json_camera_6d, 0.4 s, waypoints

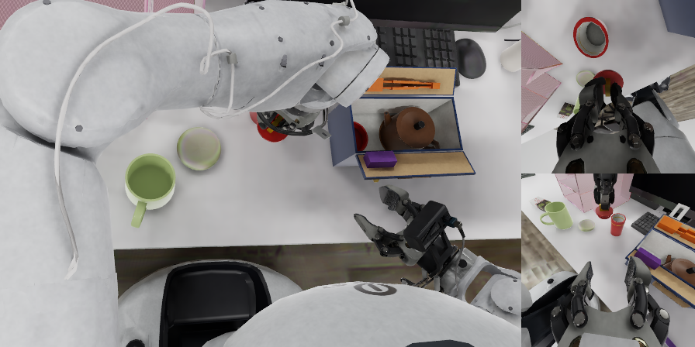R 182 51 771, -72 -61 34, 69 -67 25, 59. L 28 -87 773, -24 20 95, 78 63 7, 9. Camera 851, 24 -21 -95
{"right": {"position": [0.182, 0.051, 0.771], "rotation": [-0.075, -0.415, -0.907, 0.694, -0.675, 0.251], "gripper": 0.059}, "left": {"position": [0.028, -0.087, 0.773], "rotation": [0.584, -0.753, 0.302, 0.776, 0.628, 0.065], "gripper": 0.009}}

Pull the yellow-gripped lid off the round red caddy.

{"right": {"position": [0.234, 0.074, 0.811], "rotation": [-0.199, -0.417, -0.887, 0.597, -0.769, 0.228], "gripper": 0.053}, "left": {"position": [0.020, -0.066, 0.788], "rotation": [0.713, -0.628, 0.313, 0.661, 0.750, -0.001], "gripper": 0.000}}
